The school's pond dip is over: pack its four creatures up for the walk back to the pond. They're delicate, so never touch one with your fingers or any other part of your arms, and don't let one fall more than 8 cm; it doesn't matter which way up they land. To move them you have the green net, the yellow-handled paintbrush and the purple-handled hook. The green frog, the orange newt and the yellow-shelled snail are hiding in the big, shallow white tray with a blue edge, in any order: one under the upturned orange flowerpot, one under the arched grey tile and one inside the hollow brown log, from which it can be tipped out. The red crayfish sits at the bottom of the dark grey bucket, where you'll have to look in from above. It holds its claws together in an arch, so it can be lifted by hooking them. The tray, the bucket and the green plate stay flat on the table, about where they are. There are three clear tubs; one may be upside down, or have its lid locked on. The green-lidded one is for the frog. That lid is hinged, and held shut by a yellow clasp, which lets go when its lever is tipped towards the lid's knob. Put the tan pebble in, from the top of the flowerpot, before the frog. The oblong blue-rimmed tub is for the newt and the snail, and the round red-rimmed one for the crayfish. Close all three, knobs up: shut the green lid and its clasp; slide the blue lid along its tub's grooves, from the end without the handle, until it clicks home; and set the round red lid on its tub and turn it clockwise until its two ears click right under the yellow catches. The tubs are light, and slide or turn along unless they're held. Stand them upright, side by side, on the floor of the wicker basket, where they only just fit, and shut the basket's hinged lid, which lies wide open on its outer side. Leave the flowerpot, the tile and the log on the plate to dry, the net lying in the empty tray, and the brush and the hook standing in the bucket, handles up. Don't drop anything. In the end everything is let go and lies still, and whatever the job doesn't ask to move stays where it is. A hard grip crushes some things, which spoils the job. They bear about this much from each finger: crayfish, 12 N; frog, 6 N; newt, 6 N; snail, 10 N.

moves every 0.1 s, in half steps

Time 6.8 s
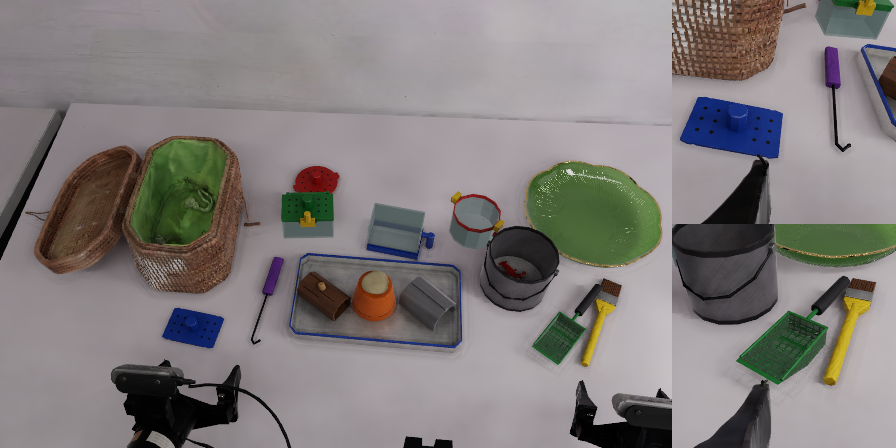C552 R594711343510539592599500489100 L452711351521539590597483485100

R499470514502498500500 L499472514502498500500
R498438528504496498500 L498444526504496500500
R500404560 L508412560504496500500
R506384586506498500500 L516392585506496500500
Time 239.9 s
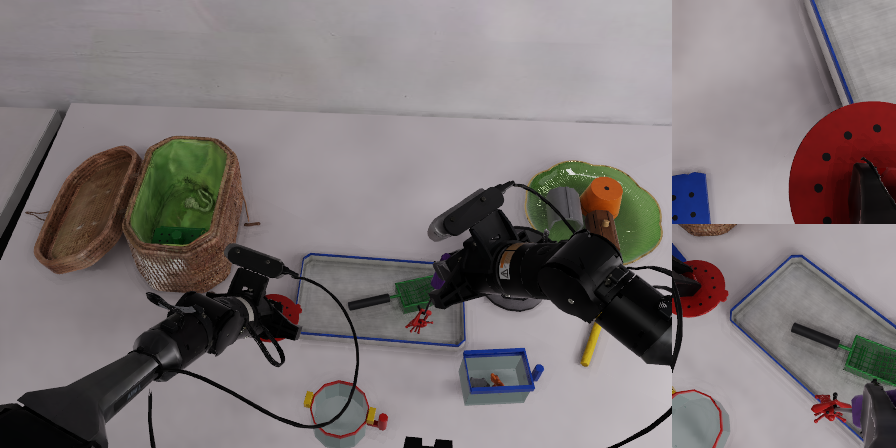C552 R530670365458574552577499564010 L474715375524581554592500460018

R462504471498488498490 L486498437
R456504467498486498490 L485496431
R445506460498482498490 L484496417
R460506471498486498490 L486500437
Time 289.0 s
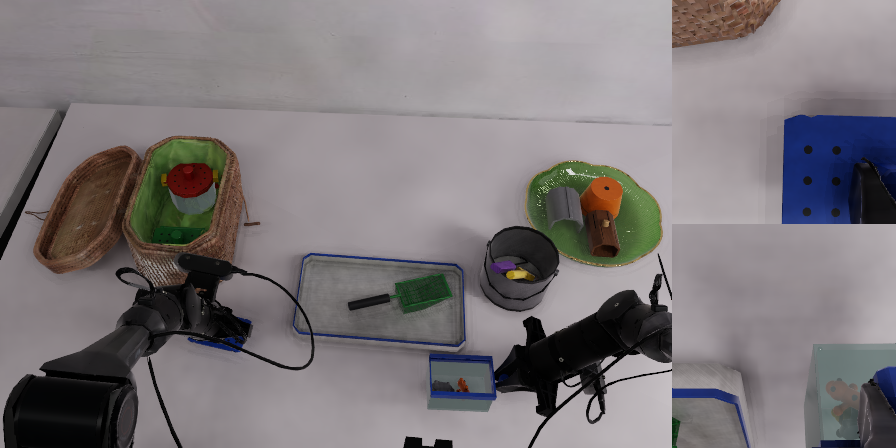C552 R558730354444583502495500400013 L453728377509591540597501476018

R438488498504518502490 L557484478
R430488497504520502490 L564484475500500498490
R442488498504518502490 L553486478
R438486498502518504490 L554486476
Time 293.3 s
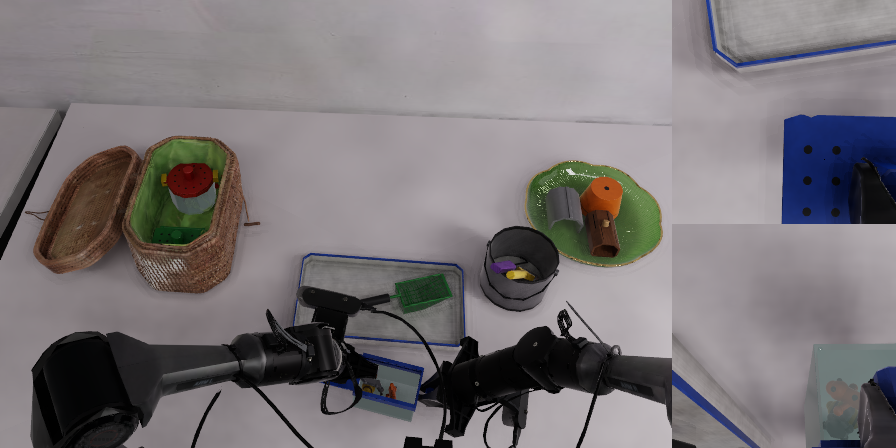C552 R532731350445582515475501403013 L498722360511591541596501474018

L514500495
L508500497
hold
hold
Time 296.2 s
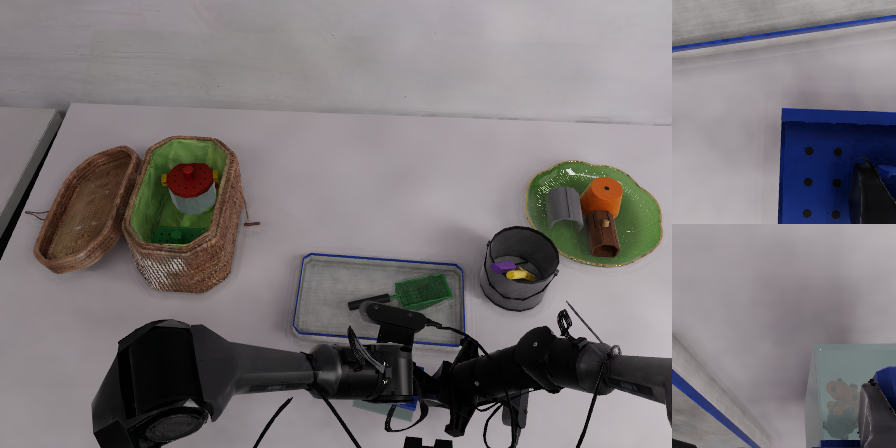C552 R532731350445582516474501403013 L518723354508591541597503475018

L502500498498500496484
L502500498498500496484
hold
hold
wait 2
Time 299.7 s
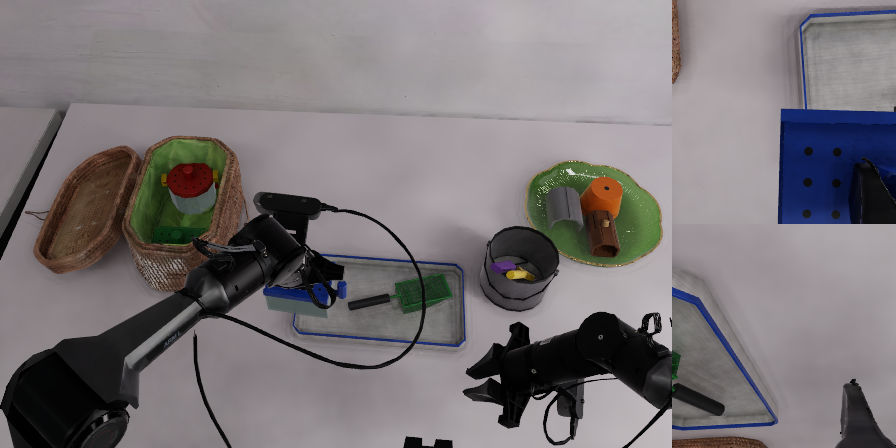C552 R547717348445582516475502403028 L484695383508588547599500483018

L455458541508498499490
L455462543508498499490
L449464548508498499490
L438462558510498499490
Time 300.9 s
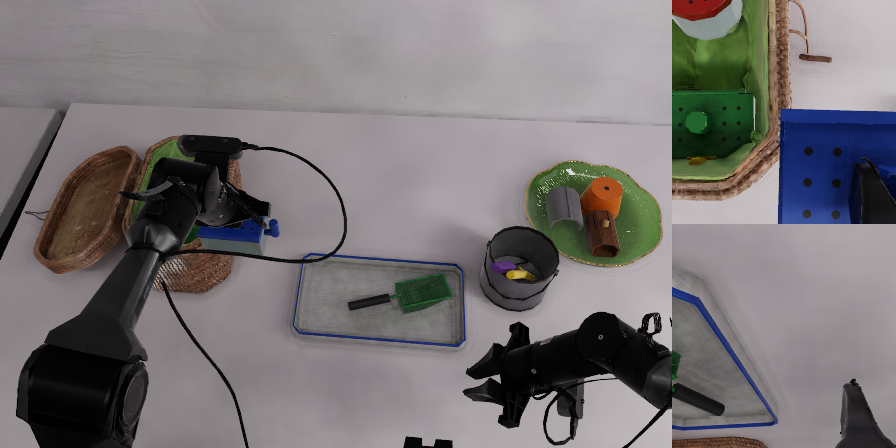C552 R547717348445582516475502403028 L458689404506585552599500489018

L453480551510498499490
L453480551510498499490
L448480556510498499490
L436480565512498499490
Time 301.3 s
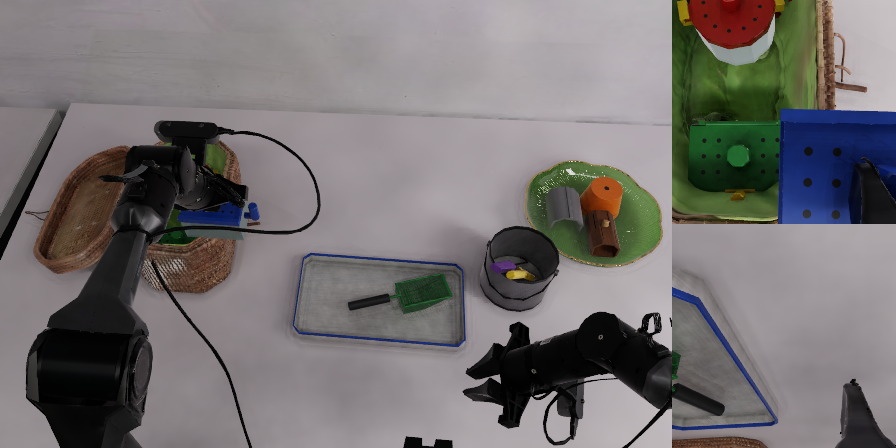C552 R547717348445582516475502403028 L450689412506584553600499491018

L449482552510498501490
L449480552512498501490
L444480556512498501490
L436478565512496499490
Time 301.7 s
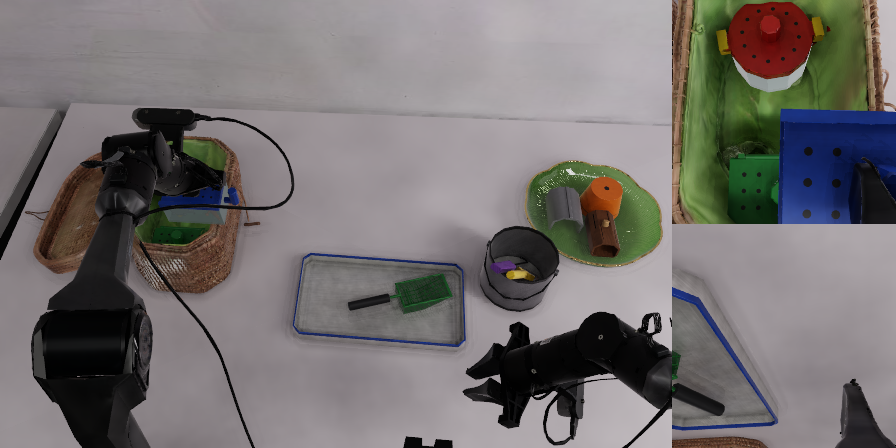C552 R547717348445582516475502403028 L441689419505583556600499492018

L449480550510498501490
L451492549510498501490
L449500550510498501490
L455502547510498501490
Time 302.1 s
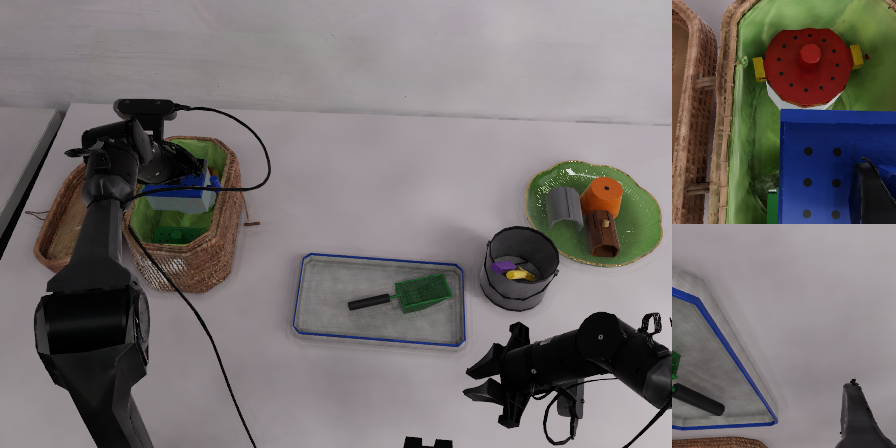C552 R547717348445582516475502403028 L433691426504582557600499494018

L468512534508498501490
L483516521508498501490
L493518515508500501490
L495518510
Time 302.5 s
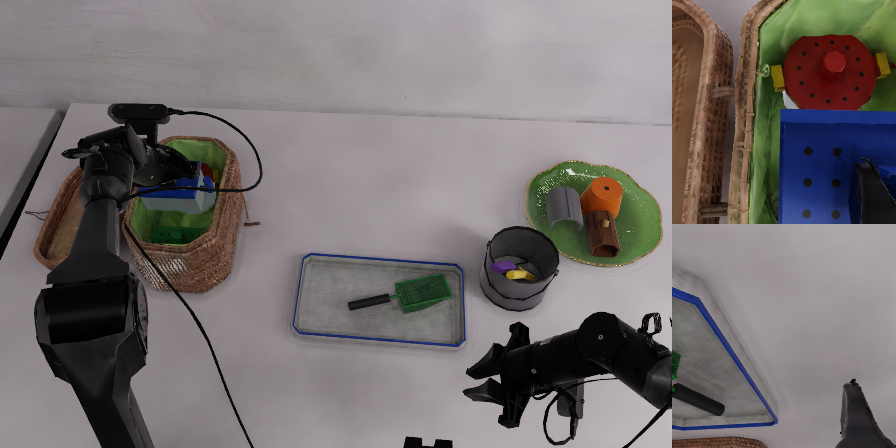C552 R547717348445582516475502403028 L430696429504581559600499495018

L497514510
L497510510
L497506510
L497506510
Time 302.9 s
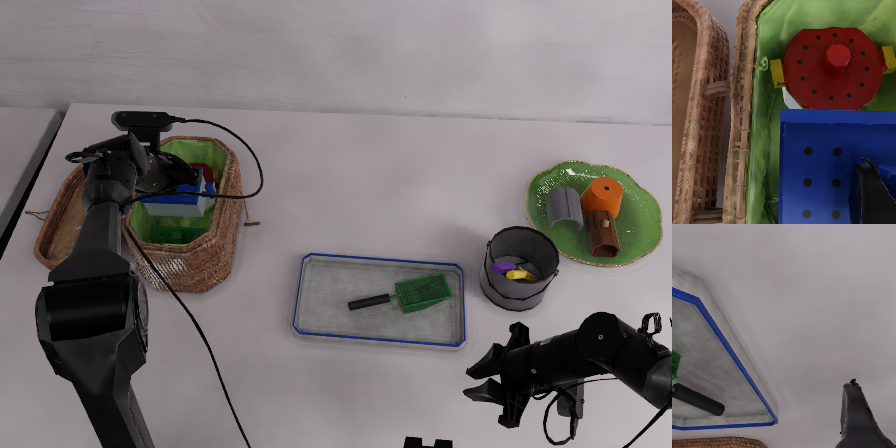C552 R547717348445582516475502403028 L430699429504581559600499494018

L499506510
L499506510
L497502508
L497496508
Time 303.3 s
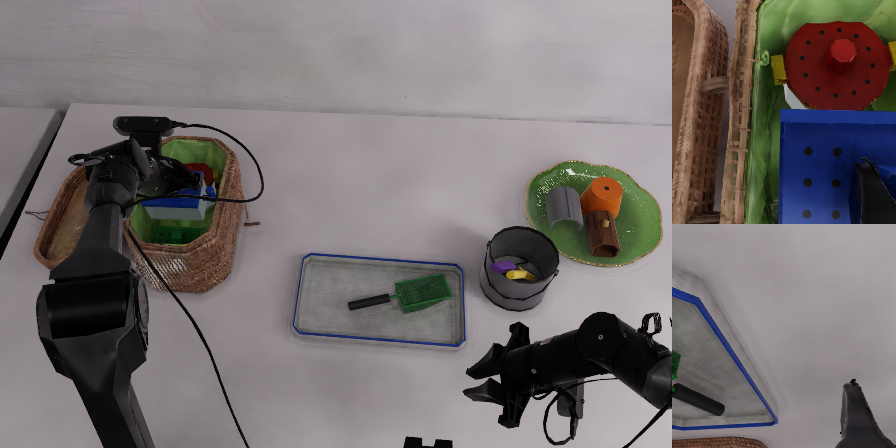C552 R547717348445582516475502403028 L430702430504581559600499495018

L497490508
L497488508
L496488506
L496488506
L498488506
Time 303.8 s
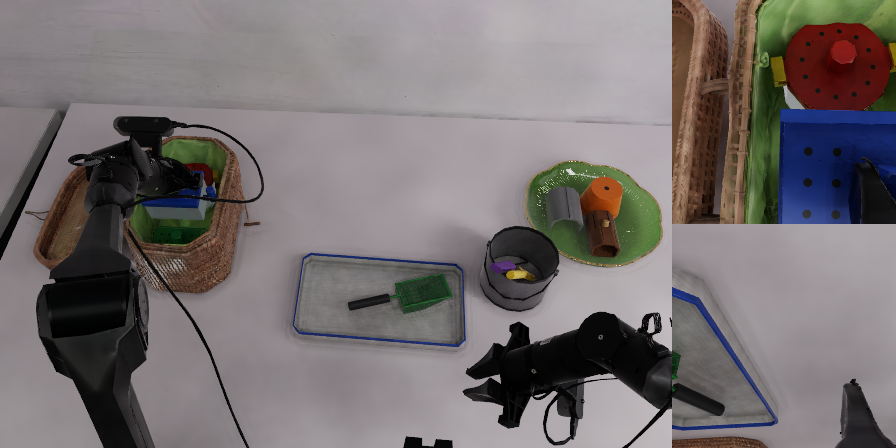C552 R547717348445582516475502403028 L430702430504581559600500494018

L498490506
L500492504
L500492504
L500494502
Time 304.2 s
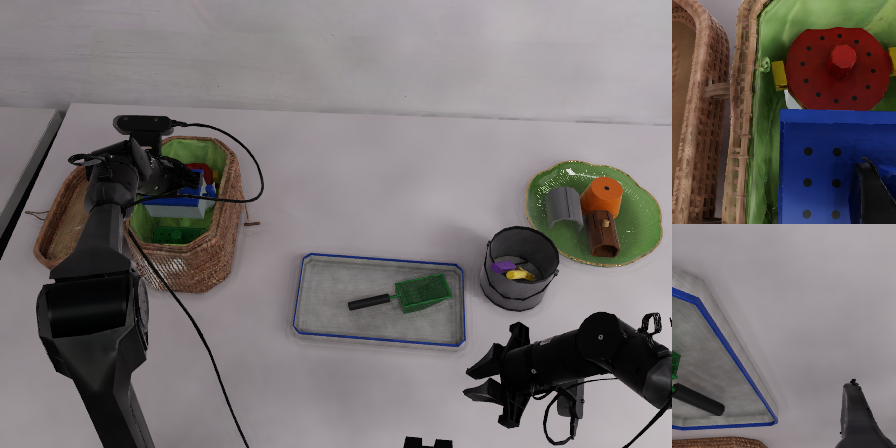C552 R547717348445582516475502403028 L430701430503580560600500494018

L498494502
L500496500
hold
hold
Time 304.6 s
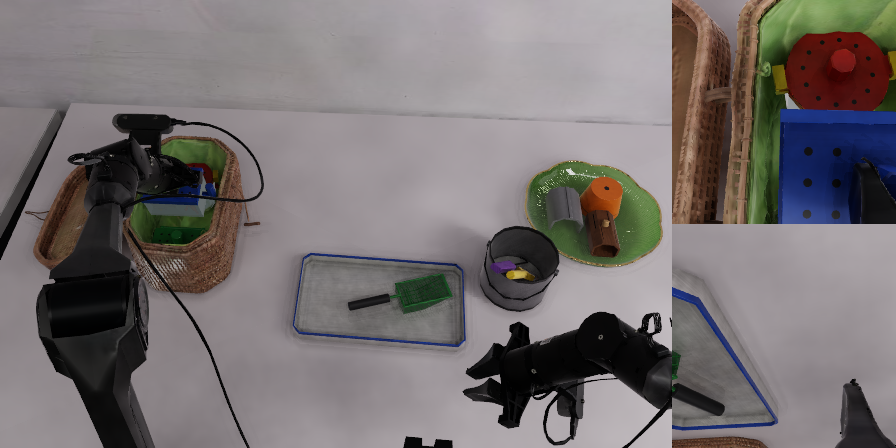C552 R547717348445582516475502403028 L430701431503580560600500494018

hold
L498512498
L498524496498500500490
L497528490
L497530484
L499530482492500501490
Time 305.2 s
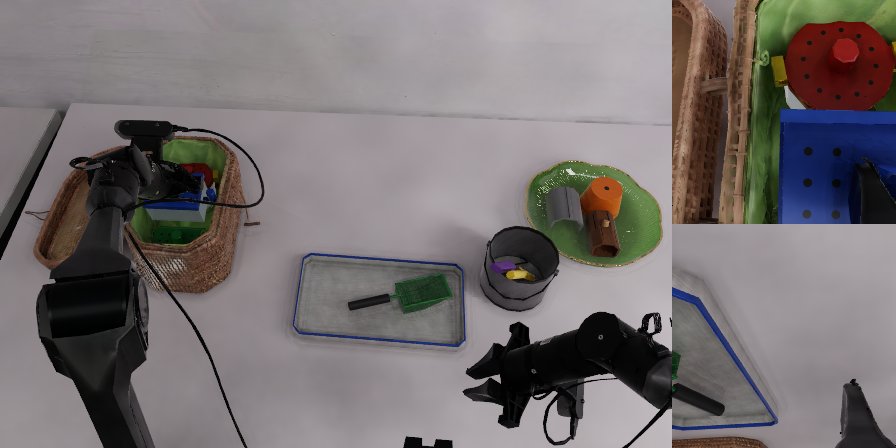C552 R547717348445582516475502403028 L430704430504580560600500494018

L497524484490500501490
L500522494482500501490
L502526502474502502490
L505532508472500502490
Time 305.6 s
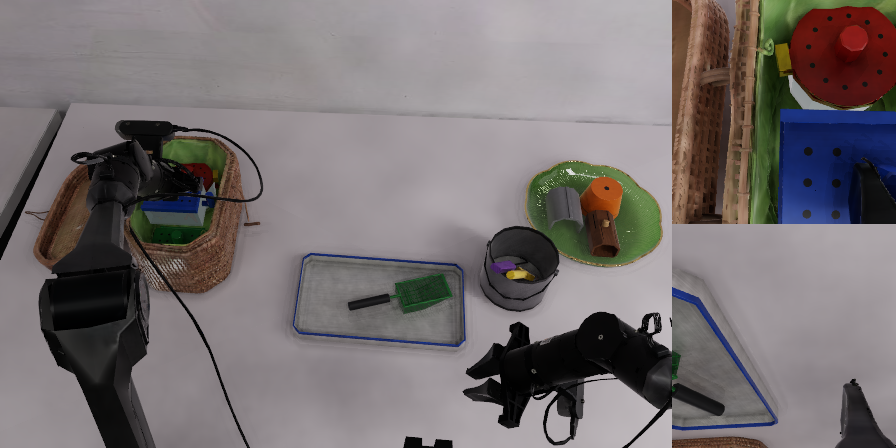C552 R547717348445582516475502403028 L429706430503584554600500494018

L505538510472500502490
L507540510476500500490
L507540510480502499490
L504532504486502501490
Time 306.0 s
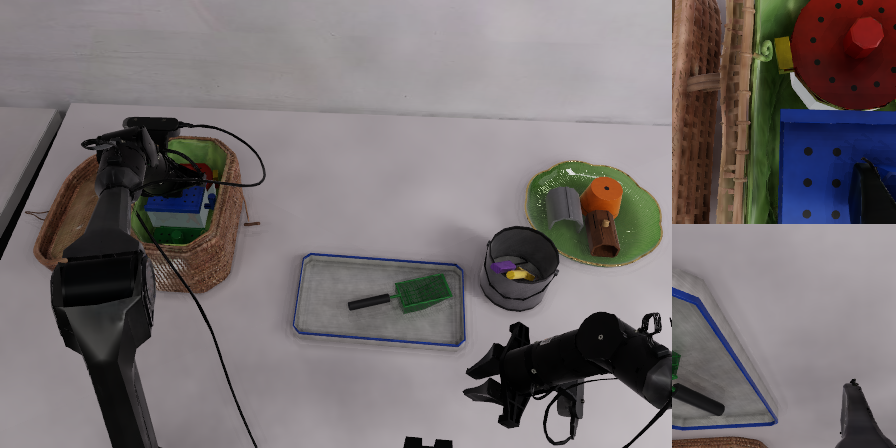C552 R547717348445582516475502403028 L429710433503589546600500494018

L504528500488500501490
L504526498490500501490
L504526498490500501490
L504530494492500501490
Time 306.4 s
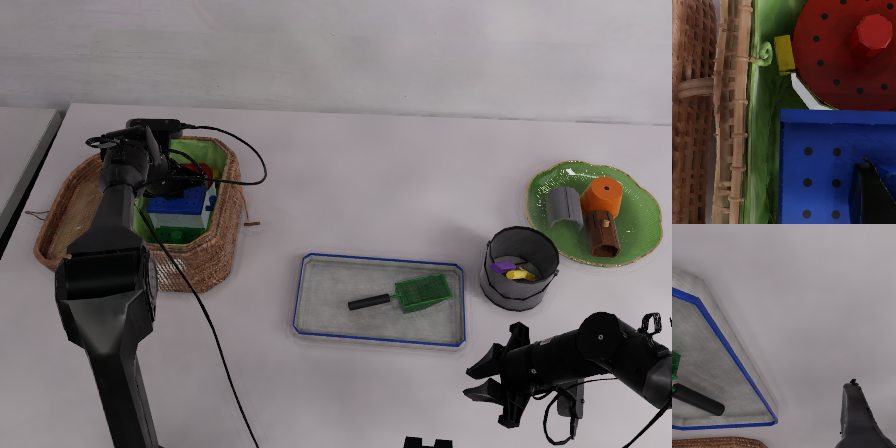C552 R547717348445582516475502403028 L429713435503590544600500494018

L503530490494500500490
L503530488
L503526490
L503518492
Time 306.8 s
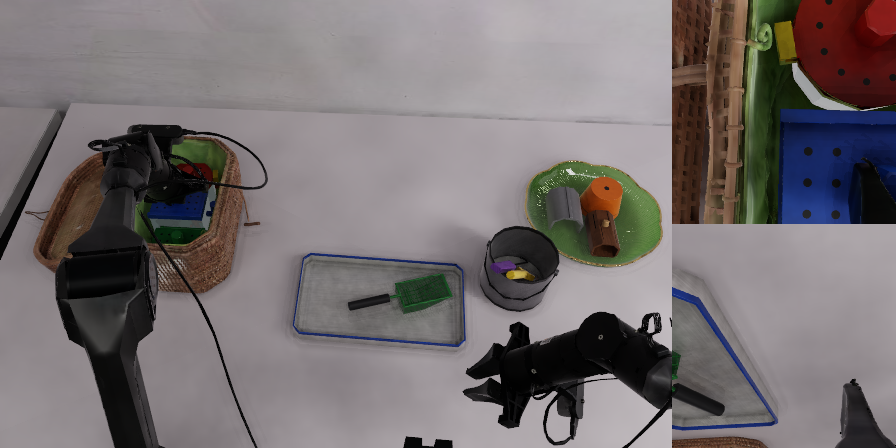C552 R547717348445582516475502403028 L429715434502590543600500494018

L504514494
L506512494
L506514494
L504512494
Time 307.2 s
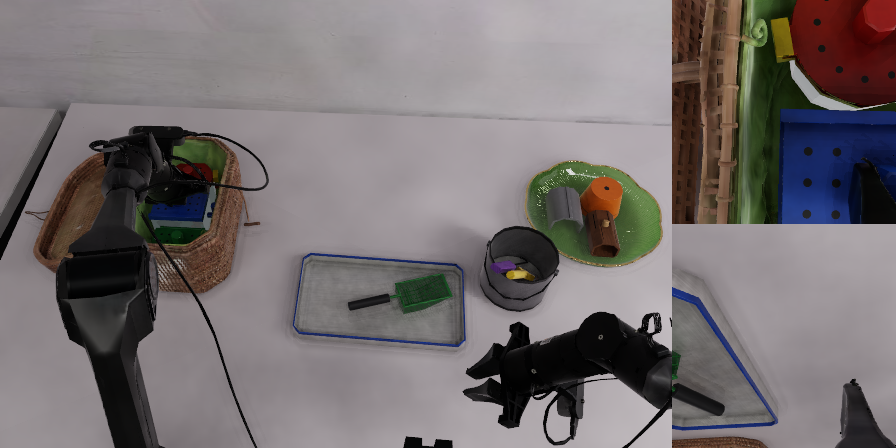C552 R547717348445582516475502403028 L430716433503590543600500494018

L502508496
L500506498
hold
hold
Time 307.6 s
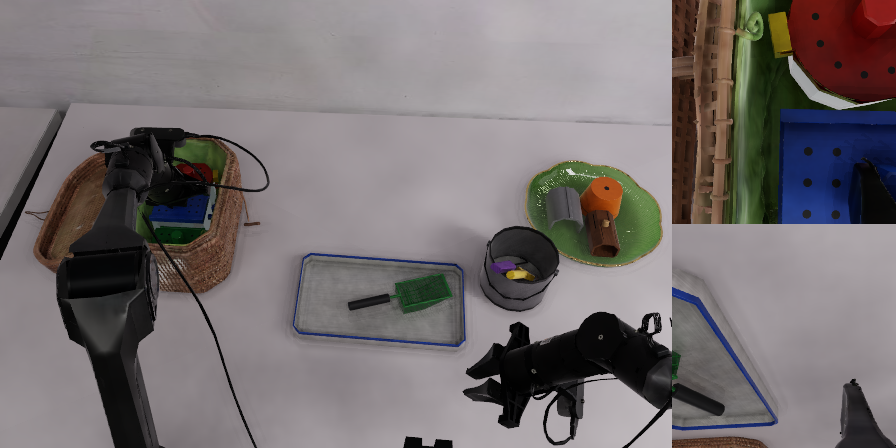C552 R547717348445582516475502403028 L430717433502591542600500494018

hold
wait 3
L500504500
L500508500
L500512500
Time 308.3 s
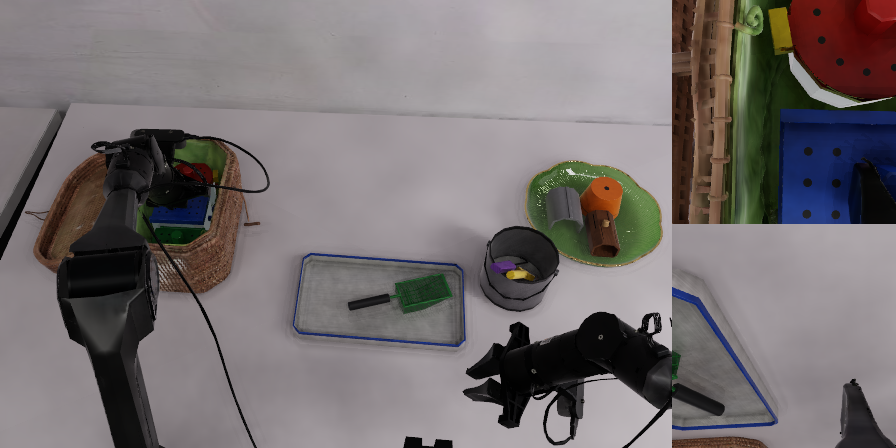C552 R547717348445582516475502403028 L430718433502591542600500494018

L500512500
L500512502
L500510502
L500506502
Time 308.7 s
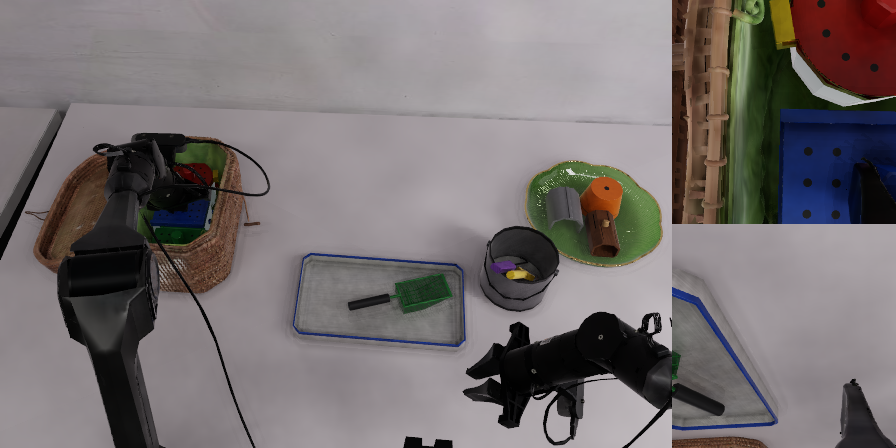C552 R547717348445582516475502403028 L430720433502591542600500494018

hold
hold
hold
L500498500500502500514
L502500500500502500512
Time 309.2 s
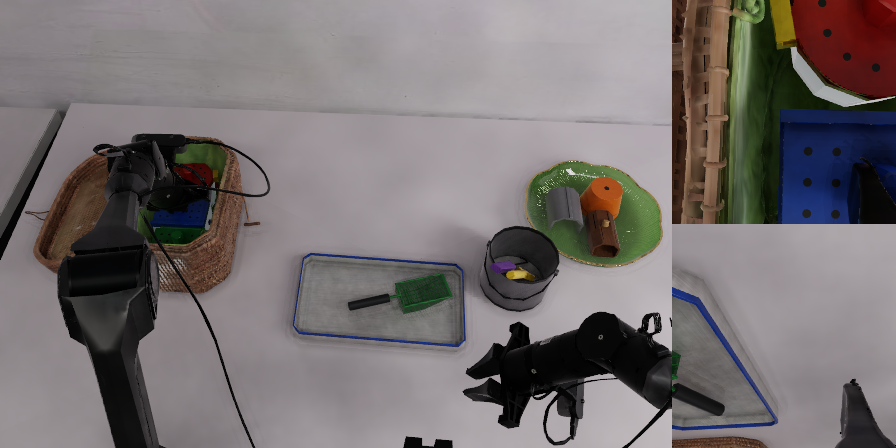C552 R547717348445582516475502403028 L430720433502591542600500494024

L502500500500502500509
hold
hold
hold
L499468490
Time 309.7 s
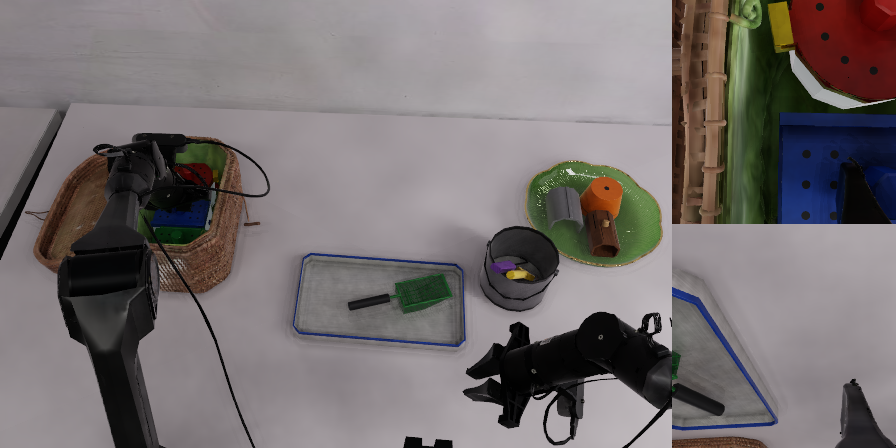C552 R547717348445582516475502403028 L430720433502591542600500494029

L497436484
L496412470502498500500
L493402460504498500500
L491404451508498501500
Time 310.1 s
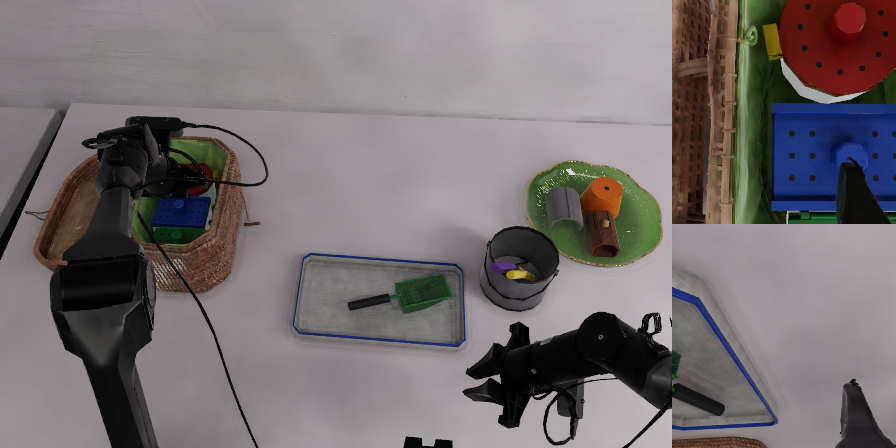C552 R547717348445582516475502403028 L431706430503589545600501493029

L488406445508498501500
L489442457
L492476472
L495504484
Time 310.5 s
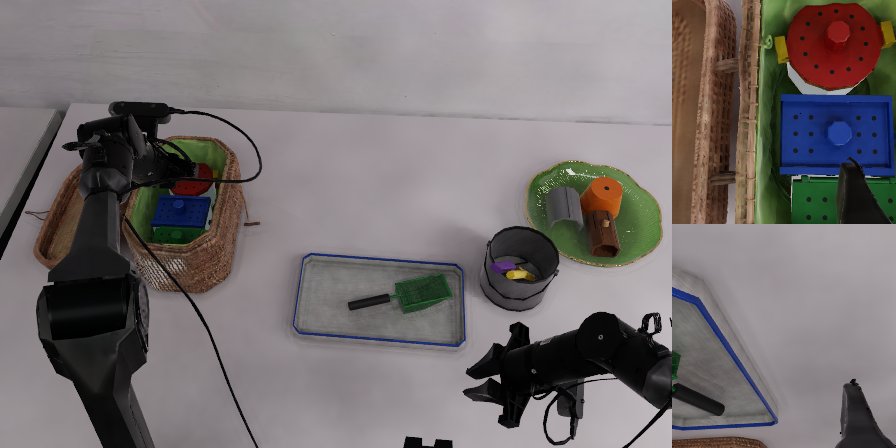C552 R547717348445582516475502403028 L430694425502587550600502493029

L495512488494498498500
L495510488
L495510490
L497508492
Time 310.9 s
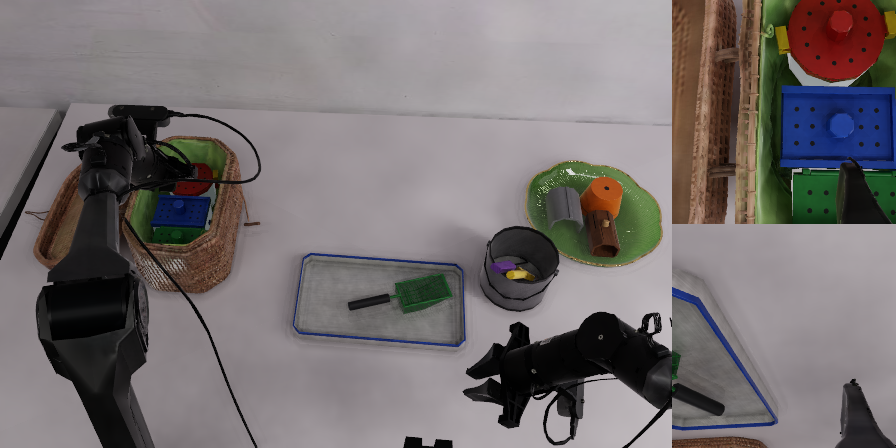C552 R547717348445582516475502403028 L429695424502587548600501494029

L498504494
L500500498
hold
hold
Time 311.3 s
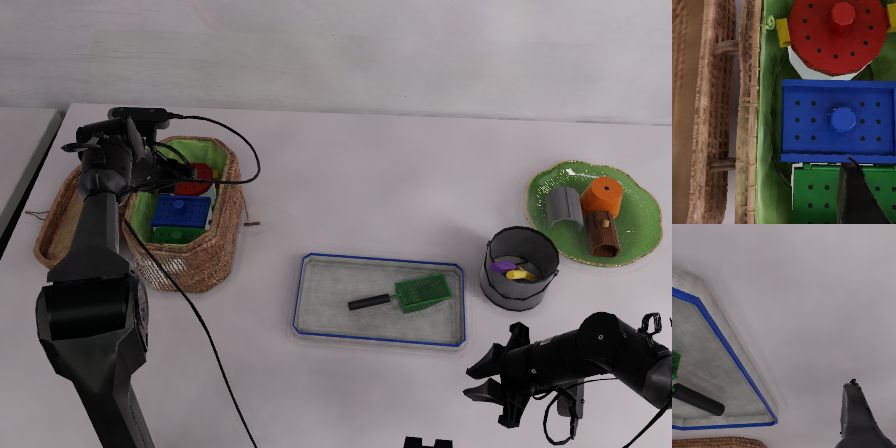C552 R547717348445582516475502403028 L429696424502588547600501494029

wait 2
L495498488507490489500
L488498477513480479500
L480498469518468473509
L476498470522464472509
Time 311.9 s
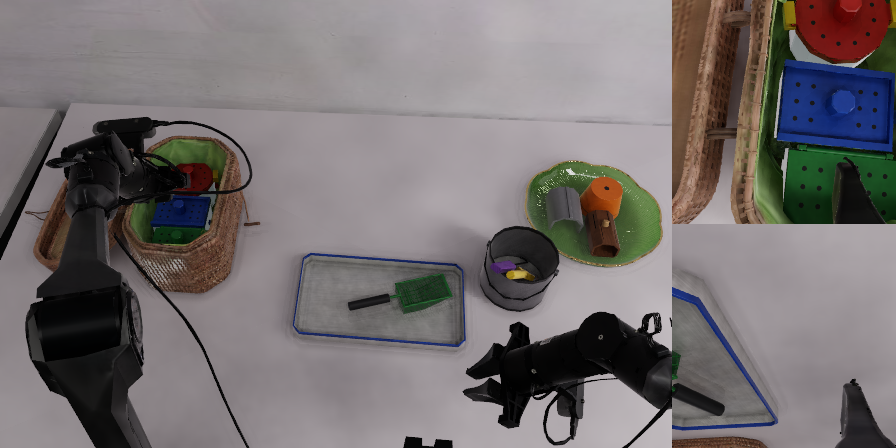C552 R547717348445582516475502403028 L428696419506585552599491504034

L468496472525460480512
L460496475525456486508
L454496479528454492509
L451494481528454494505
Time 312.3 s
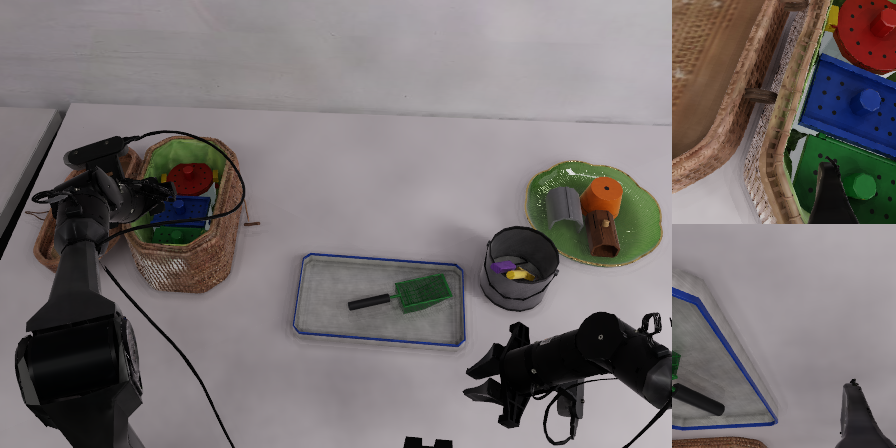C552 R547717348445582516475502403028 L422696413499578563595481526047

L449494483526454498507
L447494482526454502500
L445494482528456502507
L444494480532460500500
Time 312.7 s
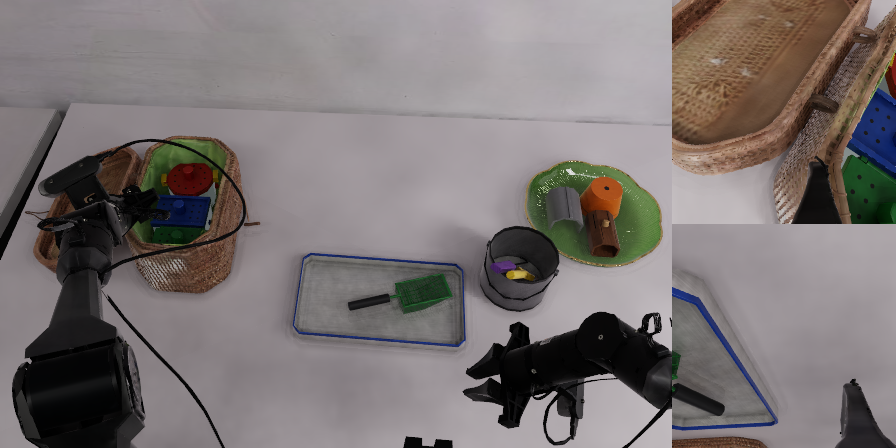C552 R547717348445582516475502403028 L414696409482569570585475546056

L445492482536464496507
L445492482538466493505
L443490482539468491508
L442490480541470489506
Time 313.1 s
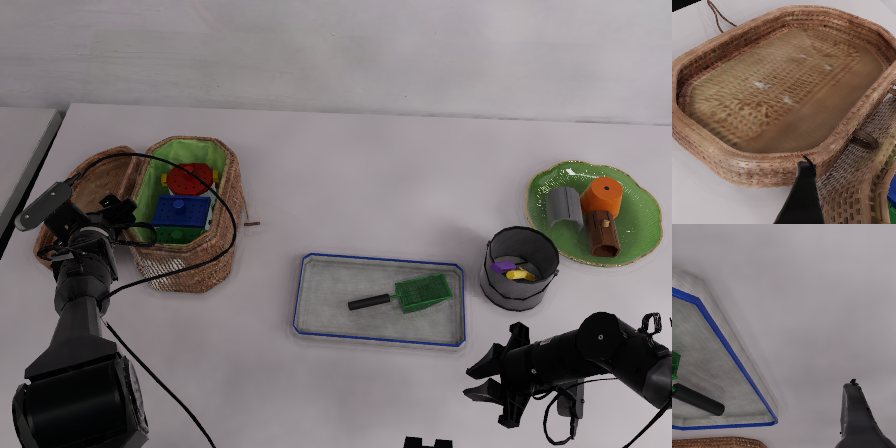C552 R547717348445582516475502403028 L405696405470556577573462557065

L443494482541472485509
L443500482541476481506
L451504485538482475508
L455510489536488471505
